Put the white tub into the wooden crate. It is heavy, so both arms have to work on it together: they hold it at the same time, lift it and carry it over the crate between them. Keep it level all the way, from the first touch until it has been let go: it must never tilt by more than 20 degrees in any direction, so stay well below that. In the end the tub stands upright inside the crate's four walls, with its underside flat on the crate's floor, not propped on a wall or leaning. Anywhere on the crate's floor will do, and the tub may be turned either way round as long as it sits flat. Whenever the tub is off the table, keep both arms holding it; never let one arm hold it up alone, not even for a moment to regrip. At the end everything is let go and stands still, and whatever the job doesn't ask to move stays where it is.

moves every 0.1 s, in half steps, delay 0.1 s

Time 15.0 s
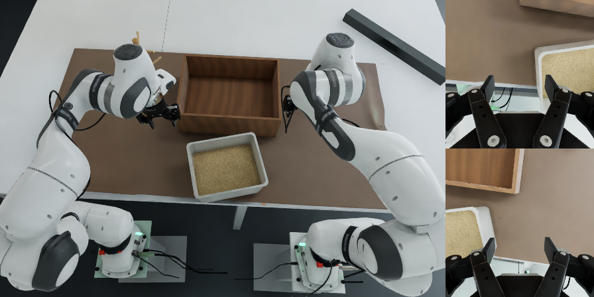C564 R561718386493600499599507509069e596649271 L452719376508600498599492507069e395655269

R398578402503492508495 L571576388505484494495
R412580411503494508492 L560578404506486495492
R425580421503494508500 L553578417506486495500
R440576438503496508500 L542574436506488495500
R451574449503496508500 L534572449505488494500
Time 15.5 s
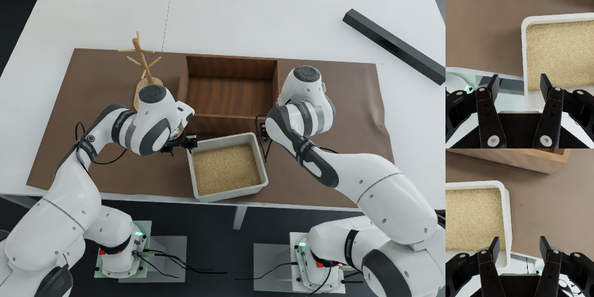C564 R543734372491600497598509517060e596650265 L466733358509600499599491514060e393660259

R465566461502498506500 L523564465505490494500
R475558471502500506500 L515558473505490494500
R484546479502500506500 L508544484505492496500
R488536487502500506500 L503534488505492496500
R490522490502502506500 L501518492504494495500
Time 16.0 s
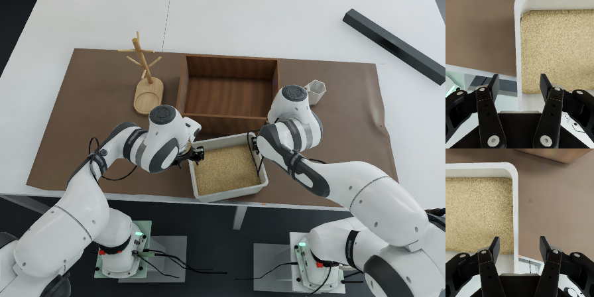C564 R539745367490599497598510519060e596651264 L469745354510600500598490517060e392661258

R490512493502502506500 L502508493504496495500
R489506496502502506500 L502502493504496495500
R490504497 L502500493504496495500
R490504497 L502500493504496495500
R494502495 L501500492504496495500
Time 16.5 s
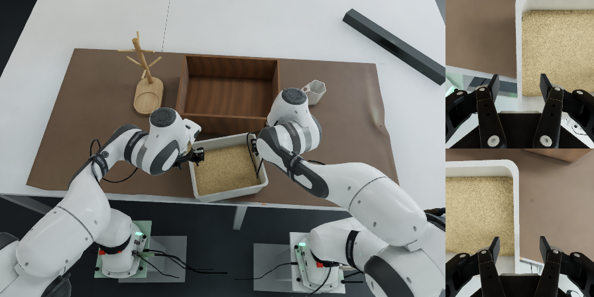C564 R538746367488599497598512518060e596651264 L470746354511599500598489518060e392662257

R498502497 L500500493
R500498497 L497498492
R503498498 L496496495
R503496498 L496496498
R503496498
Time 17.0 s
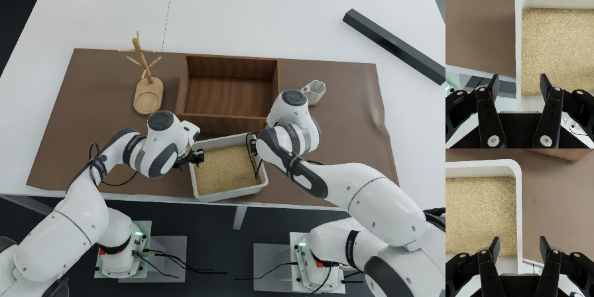C564 R538746367488599497598513518060e596651264 L469745353512599502597487519060e391663255

R503496498
R503496498
R503498498
hold
hold
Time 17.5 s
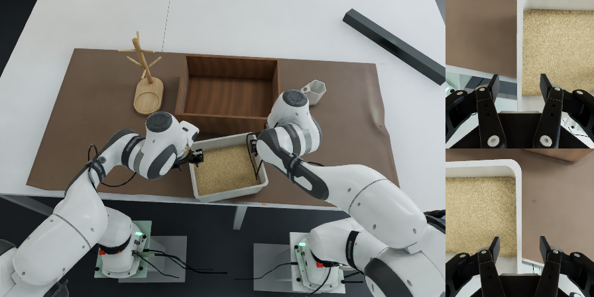C564 R538746366488599498597513519060e597651263 L469745353513599503597487519060e391664254

hold
hold
hold
hold
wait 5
L504498502
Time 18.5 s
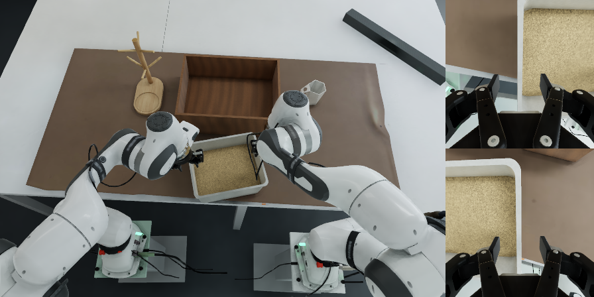C564 R538746366488599498597513519060e597651262 L469746353512599502597488519060e391663255

L502496503
L502496503
L502496503
L501496502
hold
hold
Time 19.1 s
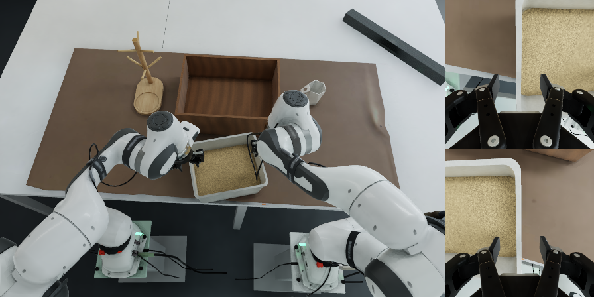C564 R538746366488599498597513519060e596651263 L470745353513599502597487519060e391663256

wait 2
R496524501 L500524500
R492546499 L500548500
R488568501 L503570500
R488578504 L504582499
R489568506497498500500 L502570499
R489558506 L502560499
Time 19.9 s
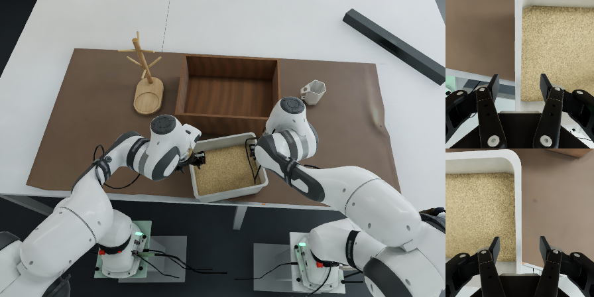C564 R537755365488599498598512519060e596651264 L471754354512599501597488520060e393661258

R488548507 L502548499
R486544508 L502544499
R486538505 L499538498
R488534504501498502492 L498534497503502500492
R488530504501498502492 L498530497503502500492
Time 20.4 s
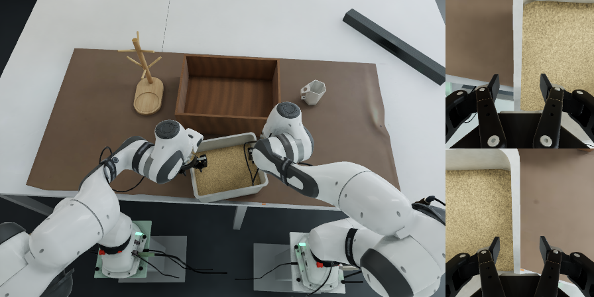C564 R537761366488599497597512519060e594649269 L472761354512599501597488520060e395659262

R488530504501498502492 L499530498503502500492
R490526503 L497526500
R490518503500498500487 L494520499504502499488
R490512503500498500488 L494514499504502499488
R488508504500500500476 L494508499504502499476
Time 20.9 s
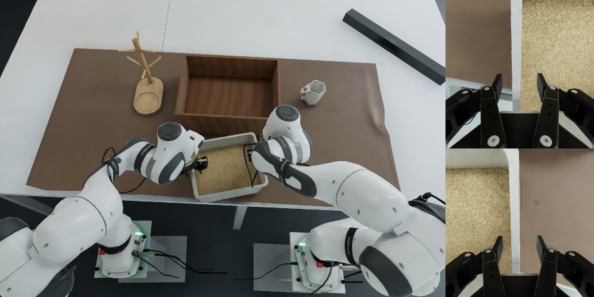C564 R537763365488599498597512519041e594649270 L472763354512599500597488520041e395658263

R489506506500500500487 L493506498504502499487
R489506506500500500480 L493506498504502499480
R491504504500500500491 L493506498504502499491e504512479
R491504504500500500486 L493504498504502499486e504512479
R491504504500500500493 L492504499504502499493
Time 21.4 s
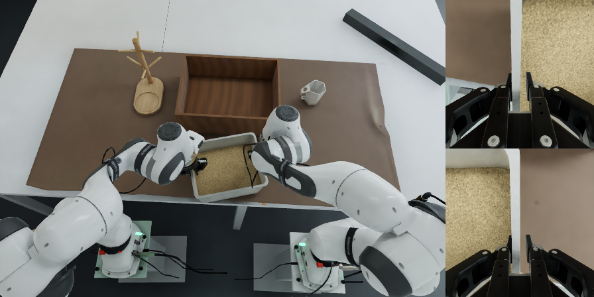C564 R537763365488599498597512519020e594649270 L473763353512599500597488520020e396658263

R491502504500500500488 L488502501506502501488
R492502506500500500494 L494496502504500499493
R494502505500500500486 L494494502506500501486
R496502505500500500491 L497492502504500499490
R496502505500500500491 L497492502504500499490
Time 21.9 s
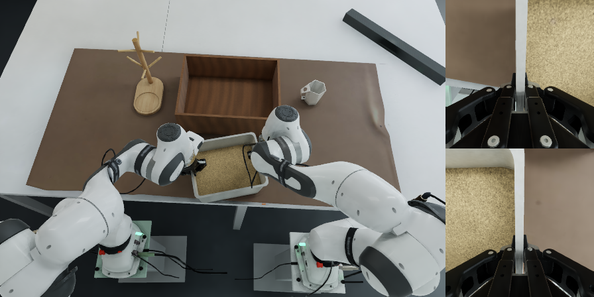C564 R536763365488599498597512519009e594649270 L472764353511599500597489519009e396659262

R496502505500500500491 L497492502504500499490
R496502505 L497492502
R496502505 L497492502
R496502505 L498492501
R496502505 L498492501
R496502505 L498492501
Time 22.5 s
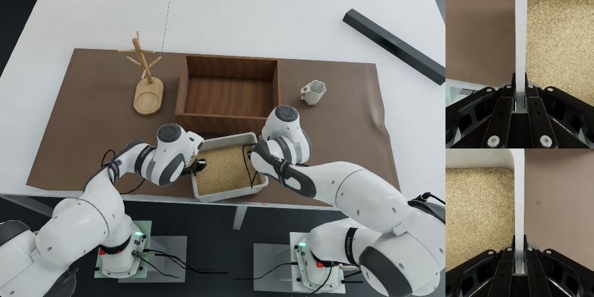C564 R536763365488599498597512519009e594649270 L471764353511599501598489519009e396659262

R496502505 L498492501
R496488505 L498478501
R494472505 L501464502
R491456504 L504448502
R486442505 L507432502
R484428505 L511418504
R483414508 L516404511
R481404512 L521398517505498496491
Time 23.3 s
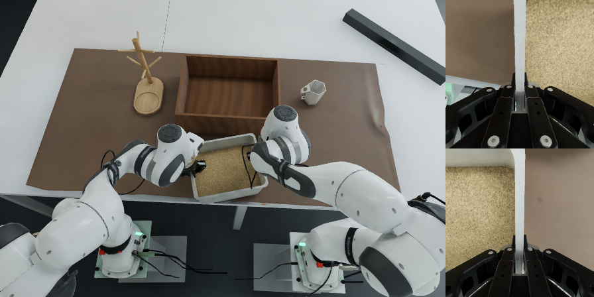C564 R535763363489599494597512520009e594649270 L471763351510600498598491519009e396660260

R479396519505502504491 L525392523506498495491
R478400524508504504491 L526396528509498496491
R477404525511504504491 L530402533511498494491
R475408527512504503491 L531408534511498494491
R475410527512504503491 L534410535511498494491
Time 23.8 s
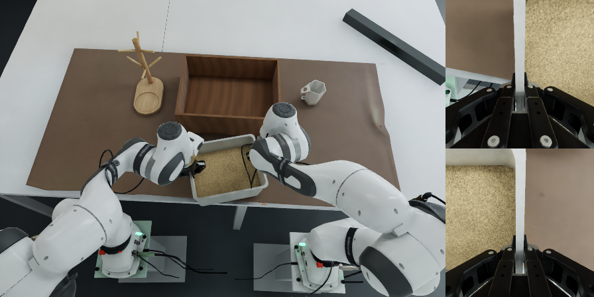C564 R535761362489599492597512520009e594649270 L470761350509600497598492519009e396661259

R477412525512504503491 L534410535511498494491
R477412525512504503491 L534410535511498494491
R477412525512504503491 L534410535511498494491
R477412525512504503491 L534412535511498494491
R477416523512504503491 L534416532512498493491
R479424519510502503491 L537428525511498492491
R481432515510502503491 L539440518508498491491
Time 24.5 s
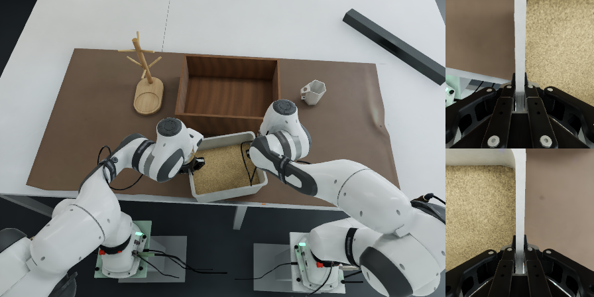C564 R534758364489599494597512520009e594649269 L469757352508600498598493519009e396661259

R483438511508502501491 L541444517508498491491
R483440511508502501491 L541446517508498491491
R480444510510502503491 L539448515508500491491
R479450509508502504491 L537454515507500492491
R478456507507502502491 L535458513507500492491
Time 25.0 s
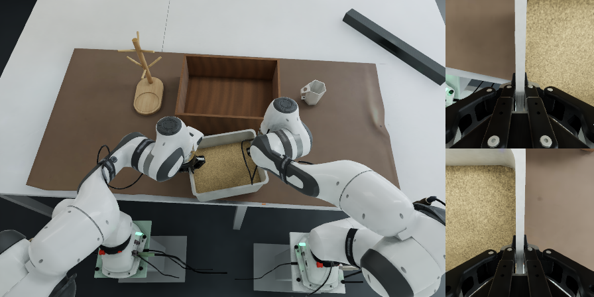C564 R535755365489599495597511520009e595650268 L470755353508600500598492519009e395661258

R478458507505502504491 L535460513506500491491
R477458510508502504491 L537460515507500490491
R478456511509502506491 L538460517509500488491
R479420516511502504491 L539424518510500487491
R482382519512504506491 L539388521512500486491
R483340523513504508491 L539344525512500486491
R484358522513504508491 L537360522512500486491
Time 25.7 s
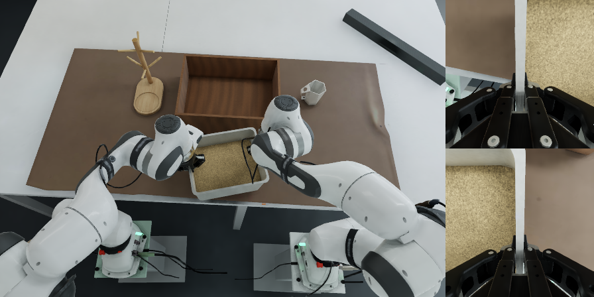C564 R535746366489599496597512520009e596650265 L470746354509600501598491519009e395662256

R487344525515504506491 L537344525512500486491
R487344532512504506491 L535342533512502486491
R486338538511506504491 L533334543509502488490
R486370538509506506491 L533368543509502488490
R488376557509508506491 L533372563507504490490
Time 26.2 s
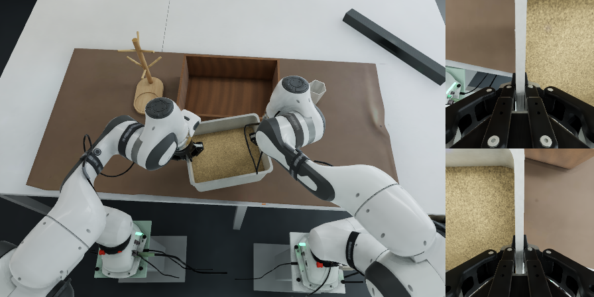C564 R535726367488599499597512520009e597651261 L470726356511599504598488518010e394663255

R489380571508508507491 L533378583507506490490
R491396587506510505491 L535394602503508490490
R489410604504512505491 L536408621501510492490
R486428611502512503491 L539426627501510492490
R484448618501512504491 L540448635500510493490
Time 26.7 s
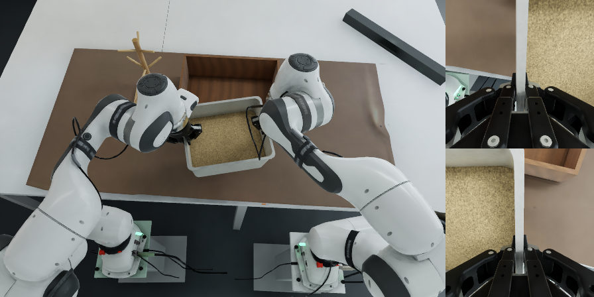C564 R535712376487599503598512516009e595650266 L470712366512599508598487516010e397660261

R481460620501512504491 L541460637500512493490
R481466620502510503491 L545468634500512493490
R482470622502510503491 L547472638501512492490
R482470622504510502491 L550474638501514492490
R481472620504510502491 L550474635503514490490
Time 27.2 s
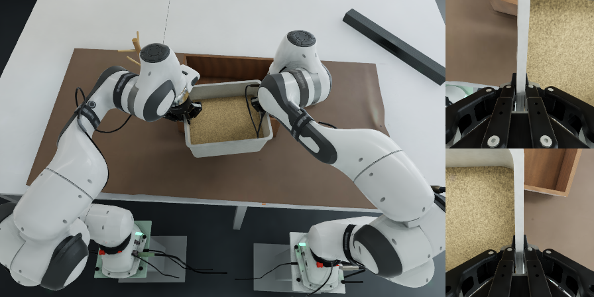C564 R535710391487599502599512511009e593648280 L470710384511599506599489513010e401653277

R482472622505510504491 L551474637503516490490
R480474623505510504491 L553476636503516490490
R481476620505510504491 L555476634503516490490
R481476620505510504491 L556478633503516490490
R479478621505510504491 L559480634503516490490
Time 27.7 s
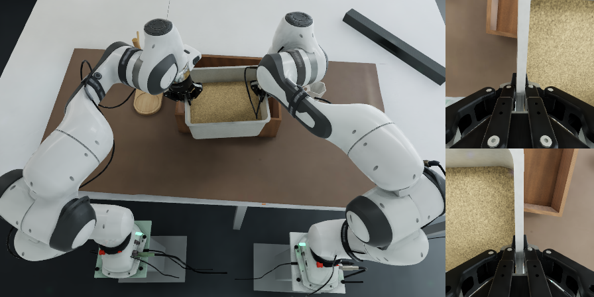C564 R535709406488599503599512506009e591648294 L470708403510599505599490508010e404650295

R480478619504510502491 L559482631503516490490
R480480619502510503491 L561484630502516489490
R480480619502510503491 L563484628502516489490
R480482616502508503491 L563486623500516490490
R478488617504508505491 L563490623500516490490
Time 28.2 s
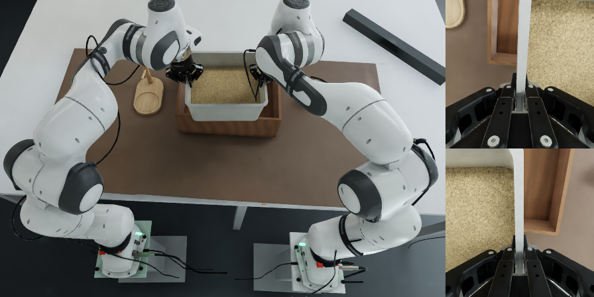C564 R535708423488599504599512500009e590651311 L470708424510599505599490504010e405651316

R478494617504508505491 L565496622500518490490
R478498610504508505491 L567502615502518489490
R477514605502508503491 L570518608500518487490
R475528602502508503491 L573534603499518488490
R472532589502506503491 L575536586499516488490
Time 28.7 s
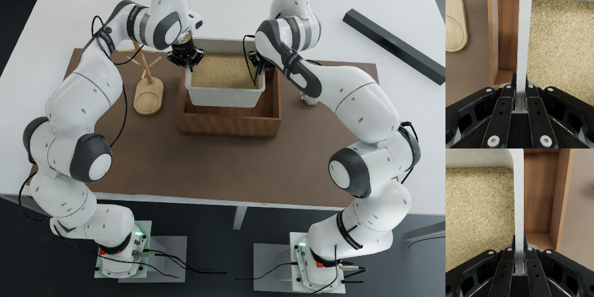C564 R535711437487599504599513496009e589656323 L470710440510599504600490500010e406656331

R470550576502506503491 L576554570500514490490
R467564565 L575568559500514490490
R466556554 L576560543502512489490
R464564545506502501491 L574570531503512488490
R463572538506502501491 L575578523504512489490
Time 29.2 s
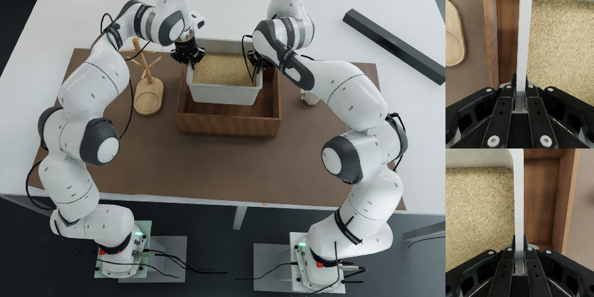C564 R535723445487599502599513494009e588661332 L470722450509600502600491498010e407661342

R462558529507502502491 L575564513504512489490
R461570522507502502491 L575574506504512489490
R461578515507500502491 L574582499503512490490
R461582512506500501491 L575586496504512489490
R463584511506500501491 L574590494503510490490
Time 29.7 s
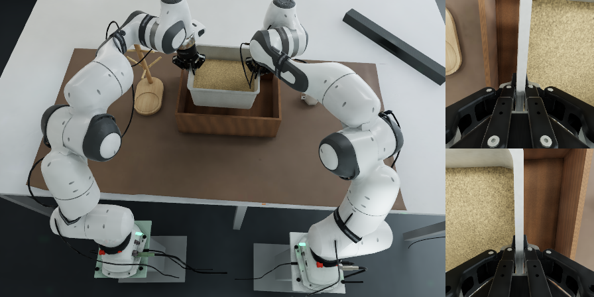C564 R535735447487599502599513493009e588663335 L470734453509600502600491498010e407663345

R462578509 L574584491503510490490
R462572509507500502491 L571576491503510490490
R462560509507500502491 L573566490503512490490
R463552508507500502491 L572558488504512489490
R464550505506500501491 L572556485502510489490
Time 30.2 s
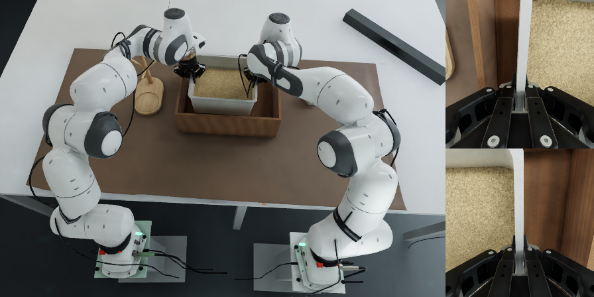C564 R534749448487599501599513493009e587665337 L469748453509600501600491498010e407664347

R465552504503498500491 L571558484500510490490
R466552501 L569558482500510490490
R467550503501498502491 L571554484498512491490
R468544501 L571548484498512491490
R468534501 L572536483500512490490
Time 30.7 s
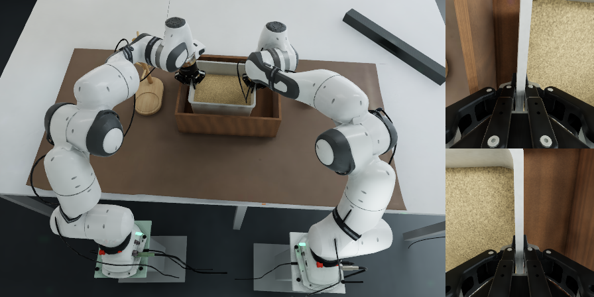C564 R533758447488599499599512493009e587666339 L469757453509600499600491498010e407665349

R468526501503498500491 L572530483500512490490
R468522501 L572526483500510490490
R468520501 L571524481500510490490
R468522501 L573526480500510490490
R467524500503498500491 L573528480500510490490
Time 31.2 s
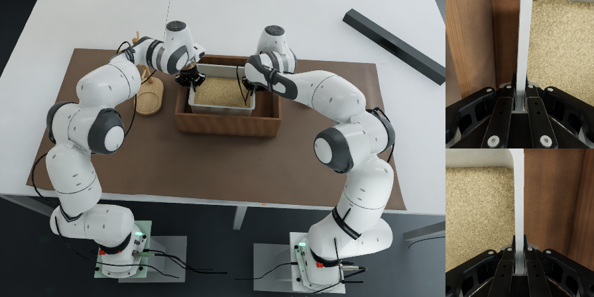C564 R533761447488599498599512492009e587667340 L468760453509600498600491498009e407667351

R467526500 L574528479500510490490
R467526500 L574528479500510490490
R467526500 L574528479500510490490
R464526499 L574528479498510491490
R464526499 L574528479498510491490
R464524499 L573526477498510491490
R462524499 L571524478498508491490
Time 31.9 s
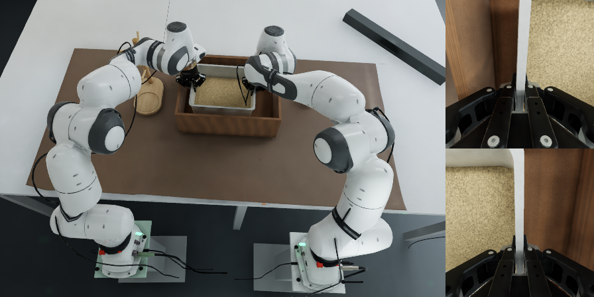C564 R534761447489599499599511493009e586667340 L469761453509600498600491497009e407667351

R460524497 L571522478498508491490
R460524497 L571522478498508491490
R460524497 L571522478498508491490
R460524497 L571522478498508491490
R460524497 L571522478498508491490
R460524497 L571522478498508491490
R460526497 L571528478498508491490
R460530497 L571534478498508491490
R460532497 L571536478498508491490
R460534497 L571540478498508491490
R460536497 L571544478498508491490
R460536497 L571544478498508491490
R460536497 L571544478498508491490
R460536497 L571544478498508491490
R460536497 L571544478498508491490
R460536497 L571544478498508491490
R460536497 L571544478498508491490
R460536497 L571544478498508491490
R460536497 L571544478498508491490
R485536497502500503517 L548544481498508491514
R508534494502500503517 L527542482498508491513
R510532493502500503524 L527542482498508491516
R500500500500500500516 L500500500500500500509
